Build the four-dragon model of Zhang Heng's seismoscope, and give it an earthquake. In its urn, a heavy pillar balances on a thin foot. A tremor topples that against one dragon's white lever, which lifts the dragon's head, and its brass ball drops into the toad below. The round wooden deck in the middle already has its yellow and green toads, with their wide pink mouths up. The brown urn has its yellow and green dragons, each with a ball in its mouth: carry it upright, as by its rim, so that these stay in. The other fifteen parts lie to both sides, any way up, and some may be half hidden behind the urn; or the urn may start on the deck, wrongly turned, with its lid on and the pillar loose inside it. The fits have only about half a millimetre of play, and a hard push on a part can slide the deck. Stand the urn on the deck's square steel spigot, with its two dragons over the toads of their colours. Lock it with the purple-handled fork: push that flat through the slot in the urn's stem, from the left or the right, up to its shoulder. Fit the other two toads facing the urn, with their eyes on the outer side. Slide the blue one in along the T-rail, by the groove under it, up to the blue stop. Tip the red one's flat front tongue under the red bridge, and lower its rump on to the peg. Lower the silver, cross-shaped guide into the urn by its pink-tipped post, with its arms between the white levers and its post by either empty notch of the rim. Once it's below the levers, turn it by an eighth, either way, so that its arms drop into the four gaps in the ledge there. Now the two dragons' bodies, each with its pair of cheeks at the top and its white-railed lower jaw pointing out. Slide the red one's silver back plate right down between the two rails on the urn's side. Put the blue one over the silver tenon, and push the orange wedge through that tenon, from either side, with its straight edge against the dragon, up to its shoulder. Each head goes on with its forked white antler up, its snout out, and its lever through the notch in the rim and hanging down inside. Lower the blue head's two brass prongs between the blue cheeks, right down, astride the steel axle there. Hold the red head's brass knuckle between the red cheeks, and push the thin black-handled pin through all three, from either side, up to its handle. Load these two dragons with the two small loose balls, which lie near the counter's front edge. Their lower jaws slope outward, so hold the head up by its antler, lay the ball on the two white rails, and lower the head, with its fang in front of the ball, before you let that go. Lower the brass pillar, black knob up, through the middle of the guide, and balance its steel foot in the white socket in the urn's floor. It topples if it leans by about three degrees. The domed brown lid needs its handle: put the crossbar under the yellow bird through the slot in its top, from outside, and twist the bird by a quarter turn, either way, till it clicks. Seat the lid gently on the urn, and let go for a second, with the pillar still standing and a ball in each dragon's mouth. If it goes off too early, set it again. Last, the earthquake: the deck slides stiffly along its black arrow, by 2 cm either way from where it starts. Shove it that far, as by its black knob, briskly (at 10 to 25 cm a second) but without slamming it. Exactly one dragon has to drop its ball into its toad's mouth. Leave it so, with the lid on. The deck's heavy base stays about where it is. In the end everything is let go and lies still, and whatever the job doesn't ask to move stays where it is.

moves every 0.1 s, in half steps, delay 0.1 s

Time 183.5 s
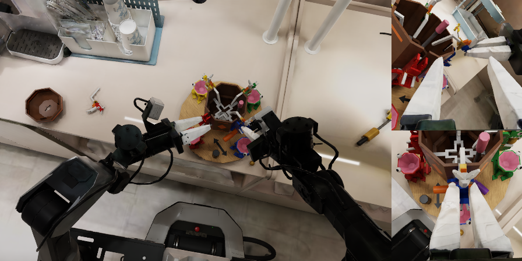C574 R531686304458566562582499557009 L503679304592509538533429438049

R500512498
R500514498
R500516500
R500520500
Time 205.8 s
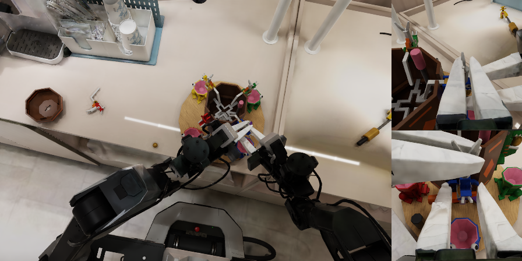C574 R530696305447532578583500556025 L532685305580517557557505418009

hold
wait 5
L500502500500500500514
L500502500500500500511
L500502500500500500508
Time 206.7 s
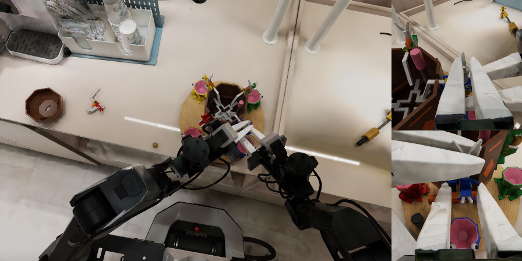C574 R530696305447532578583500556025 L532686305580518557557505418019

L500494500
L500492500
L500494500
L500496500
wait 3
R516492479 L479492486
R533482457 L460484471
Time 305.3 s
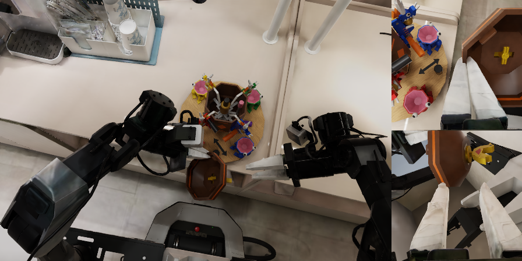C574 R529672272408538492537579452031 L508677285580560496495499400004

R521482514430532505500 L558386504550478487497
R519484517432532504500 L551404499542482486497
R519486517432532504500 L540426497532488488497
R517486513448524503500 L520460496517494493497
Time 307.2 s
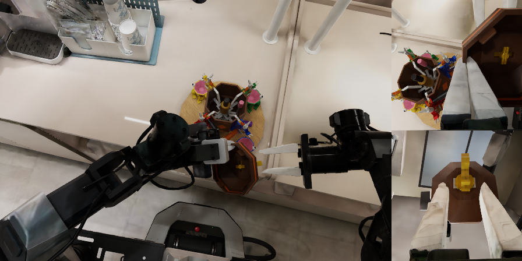C574 R533669278405530500508527404031 L518657286582551525511529405004

R448510483502490500500
R457508486502492500500
R459510489
R469506487
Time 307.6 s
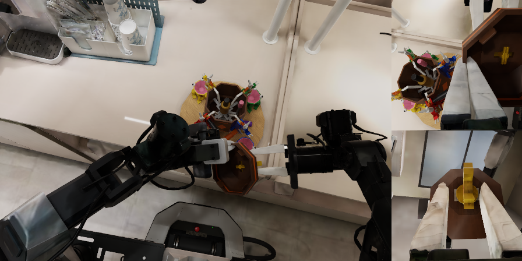C574 R526671277405530499510528404031 L518657286582551525511529405004

R479502488
R486500490
R486500490
R486500490
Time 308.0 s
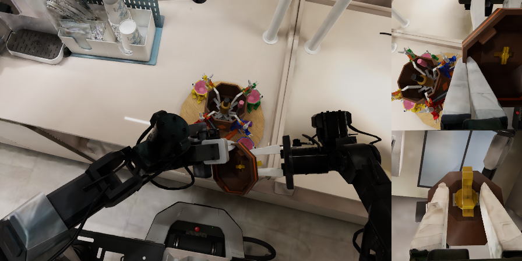C574 R526671277405530498510528405031 L518657286582551525511529405004

R486500490
R489500494
R493500497
hold
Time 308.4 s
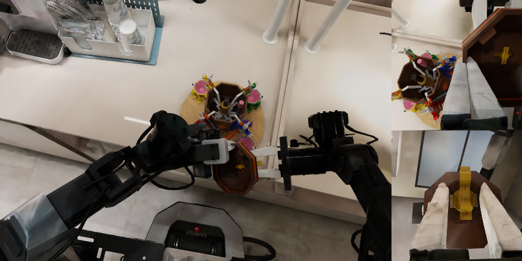C574 R524671276405530497512528405031 L518657286582551525511529405004

hold
hold
hold
R500500500500500500469
R500500500500500500469
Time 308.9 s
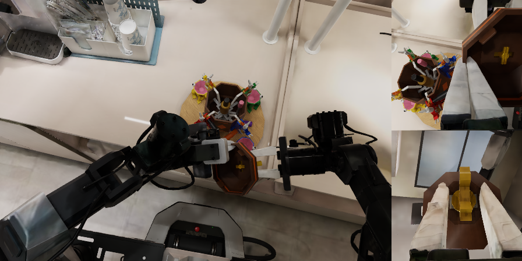C574 R524671276405530497512528405019 L518657286582551525511529405004

R500500500500500500482
R500500500500500500491
R500500500500500500491
R500500500500500500491
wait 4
L500500500500500500514
L500500500500500500511
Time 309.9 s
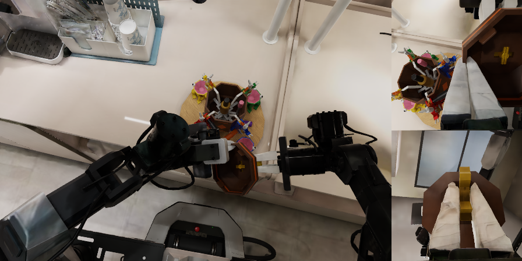C574 R524671276405531497512528405010 L518657286583551525511529405006

L500500500500500500508
L498504498
L498504498
hold
hold
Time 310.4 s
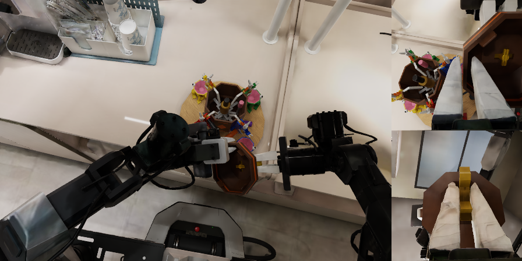C574 R524671276405531497512528405010 L518657286583550525511529405014

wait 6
R532524521520492500491 L477486494
R563546543543484502491 L455474488
R582546572556486504491 L449468497495492497500
R589530587564488507491 L454470506491486494500
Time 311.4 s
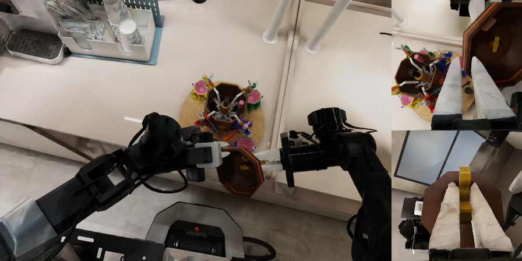C574 R530678280405530493523554419010 L512653284583550525512528405014

R562484584574490507491 L463492519471472487500
R541456580578494502491 L465504533454458480500
R519426570586496492491 L466506545449450477540
R508412564587500486491 L466508547447448477540
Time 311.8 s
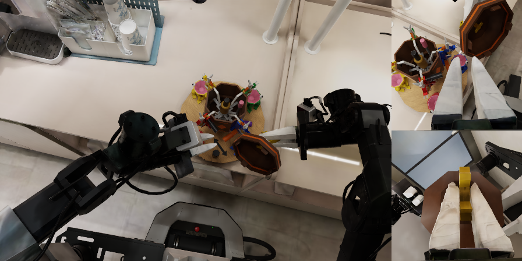C574 R537672295405531500528587460010 L505653289581548532539495408027

R500412555587502476491 L466504545449448475540
R495414548584504470491 L463504543448448473522
R479428540581502465491 L463506543448448473510
R472442538580498461491 L466508545450448473500
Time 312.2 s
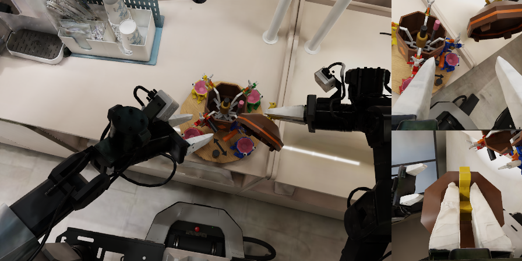C574 R537658306413543524546588511010 L498654296577548543563453438069

R464464537573496456491 L466510545450448473500
R457482540568496451491 L466512545448448473500
R448494548566496447491 L465510543448448473500
R442498551566498447491 L465512543450448473500
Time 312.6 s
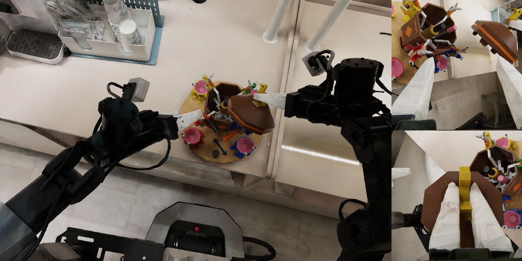C574 R530655315430554546571552547010 L492656304569550552564425487069

R438502550562502450491 L465514543452448472500
R434510541554506451491 L467514541453450474500
R447512524538504465491 L474514533462462481500
R461510511526502477491 L481510528473470485500
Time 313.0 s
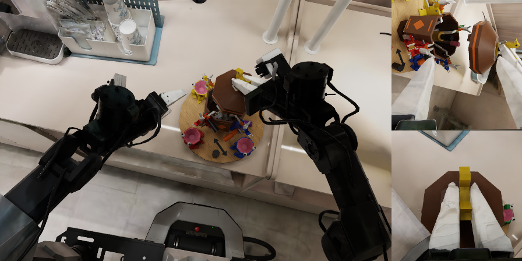C574 R518656324448553567581507558010 L486658310561555556546417532069

R491520508514504489491 L489506516486484492500
R505528503506502497491 L495504507
R510538500 L497502505
R511540502 L499502504
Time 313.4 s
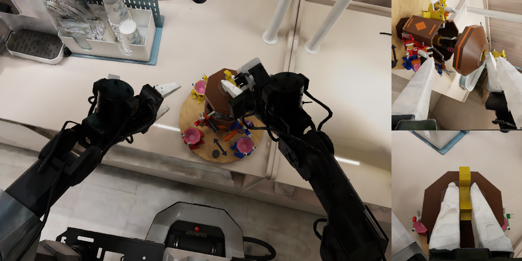C574 R516662324451551571582500557010 L485658311560556557540417540069

R511522504 L499502504
R511504504 L498504502
R511490506 L498504502
R511490506
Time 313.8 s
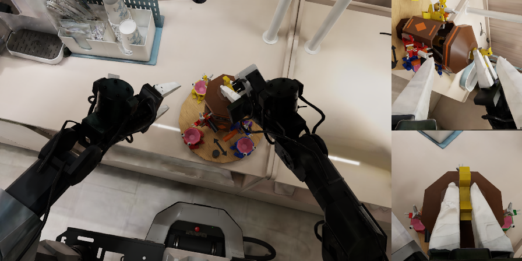C574 R516666324451552570582500557010 L485658312559556557540417540069

R511490506
R509492504
R507494503
R504498501
hold
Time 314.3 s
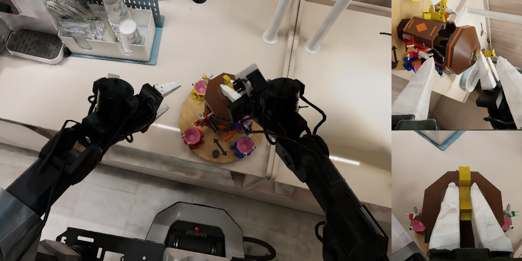C574 R516665324451551571582499557010 L485658312559557557540418540069

hold
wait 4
R505502503500494502491
R507504503500488502491
R511504504500492502491
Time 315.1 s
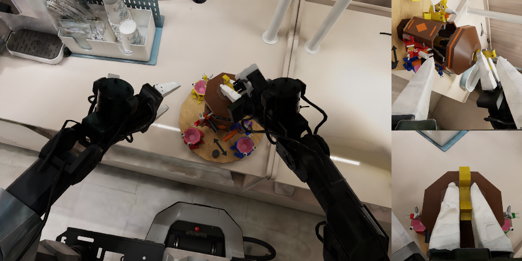C574 R516664324448550569579499561010 L485658312559557557540418540069

R507506505
R502506502
R500506502
R500506502
R500506502
R500506502
R502504502
hold
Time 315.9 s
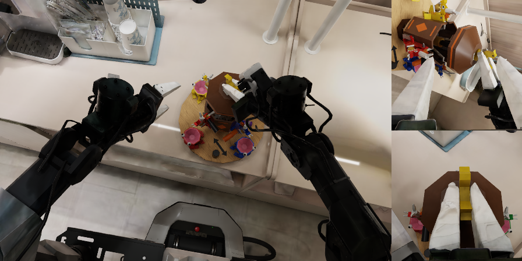C574 R517665324447550568579500562010 L485658312559557557540418540069

hold
hold
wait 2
R495508497
R493516495
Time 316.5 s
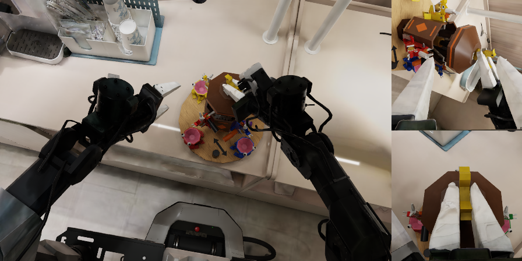C574 R517665325447550568579500562010 L485658312559557557540418540069

R493520495
R493514495
R493510495
R495508495
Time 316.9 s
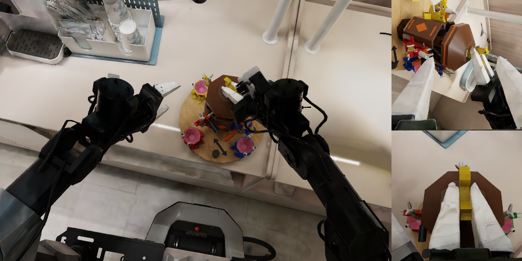C574 R517670325447550568579500562010 L485658312559557557540418540069

R497508494
R497508496
R500504498
hold
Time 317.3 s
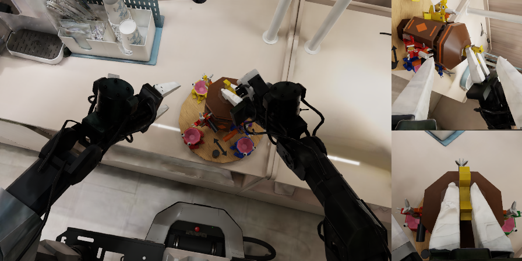C574 R517672324447551568579500562010 L485658312559557557540418540069

R500494498
R500494498
R500494498
R500494498
R498496500
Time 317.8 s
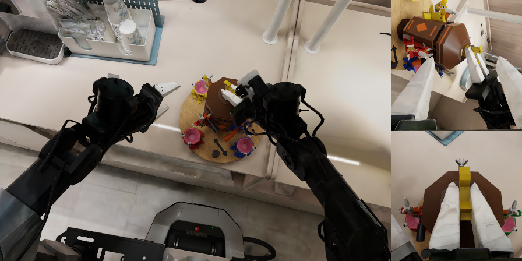C574 R517672324447550568579500562010 L485658312559557557540418540069

hold
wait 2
R496496499
R491488498
R491492498
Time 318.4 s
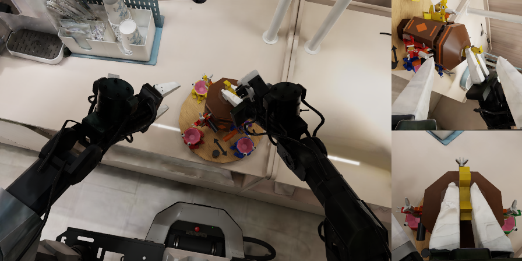C574 R517671324447551568579500561010 L485658312559557557540418540069

R491498498
R493506497
R493508497
R493504497
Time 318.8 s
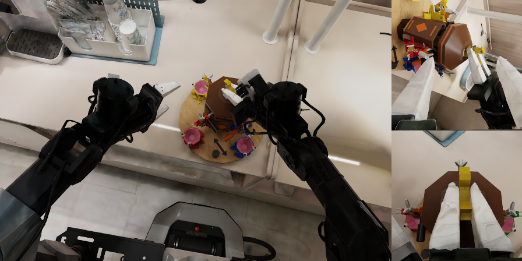C574 R517671324447550568579500561010 L485658312559557557540418540069

R493500497
R493500497
R493500497
R496500499
R496500499
R495500497
R495502497
R496500499
R496498499
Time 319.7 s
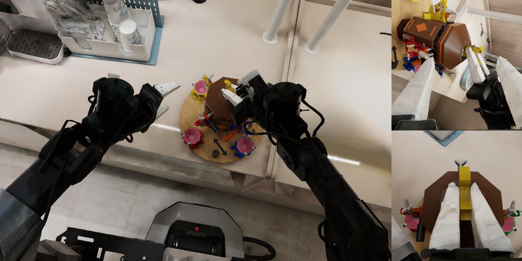C574 R517672324447550569579500561010 L485658312559557557540418540069

R496500499
R496500499
hold
hold
hold
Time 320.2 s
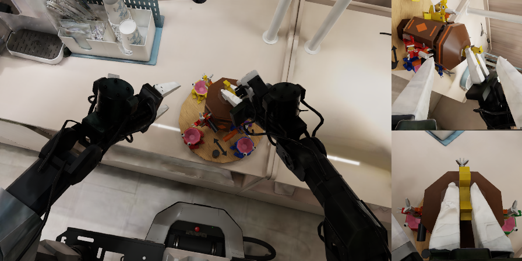C574 R517671324447550568579500561010 L485659312559557557540418540069

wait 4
R502506500
R502508500
R502512500
R502514498
R500514498
R500516498
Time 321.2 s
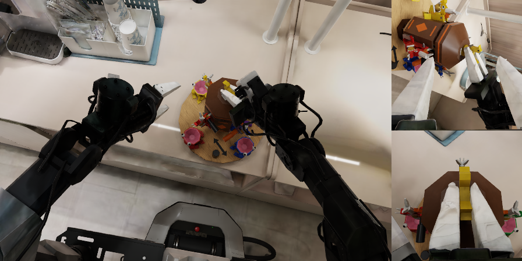C574 R517673324447550569579500561010 L485659312559557557540418540069

R500516498
R502516500
R502512500
R502510500
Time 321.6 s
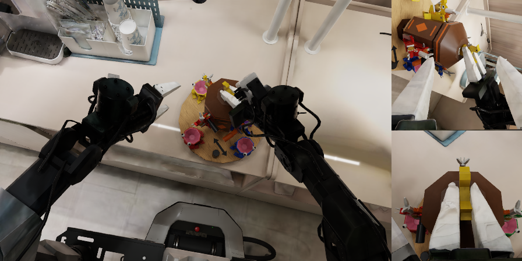C574 R516674324447549569579499561010 L485659312559557557540418540069

R502510500
R502510500
R502510500
R502510500
R502510500
R502508500
R502506500
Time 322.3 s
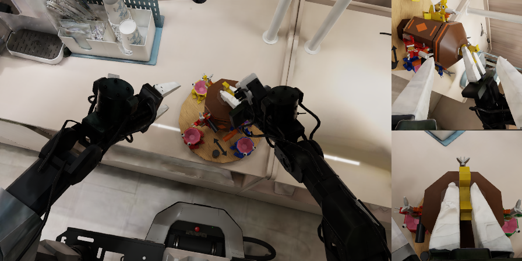C574 R516674324447549569579499561010 L485659312559557557540418540069

R502506500
hold
hold
hold
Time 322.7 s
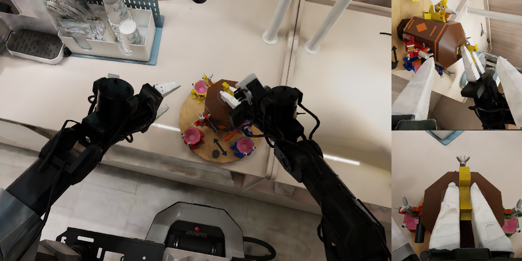C574 R516675324447549569579499561010 L485659312559557557540418540069

R502500500500500500514
R500500500500500500511
R502498500500500500508
R502496500
R502494500
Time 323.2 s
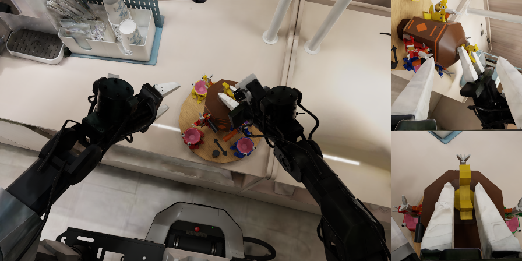C574 R516675324447550568579500561019 L485659312559557557540418540069

R502494502
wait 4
R515486483 L510526486515516514470
R532474466 L519554472529530525470
R540460452 L529590456537542534482
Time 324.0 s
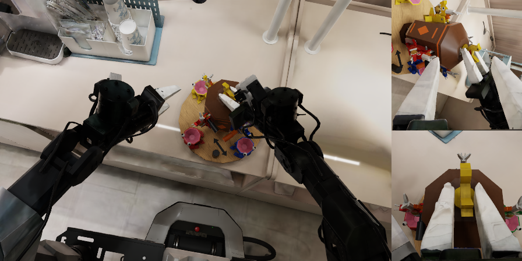C574 R517674321446550568578500562019 L486663311560556557551418527042

R549456455 L533606449542548539500
R573478446498516500521 L535612445544548541500
R596500438494530499521 L536612443546548542500
R620518423491540498512 L540616442545548545500
